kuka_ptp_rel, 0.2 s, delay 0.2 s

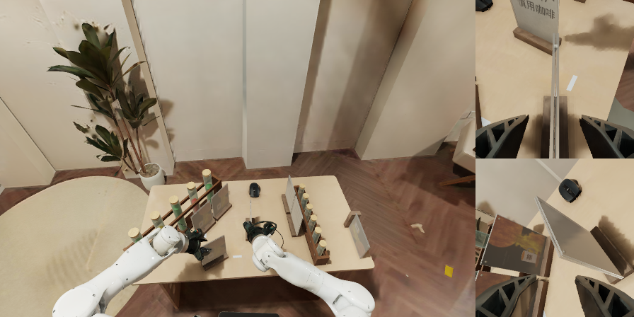R joints -40 -56 26 -112 116 -20 -65, 528 -15 219, 79 23 -57, -31 -66 -69, 40. L joints -11 -19 26 -106 -67 30 -27, 448 181 180, 32 -52 -79, -85 -52 0, 43. Camera -59 8 1243, 71 3 -71, 3 -100 -2

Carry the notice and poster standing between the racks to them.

R: PTP_REL {A1 3.60, A2 -1.25, A3 -4.91, A4 1.33, A5 -5.57, A6 4.81, A7 -2.74}
R: GRIP(39.9)
L: GRIP(43.9)
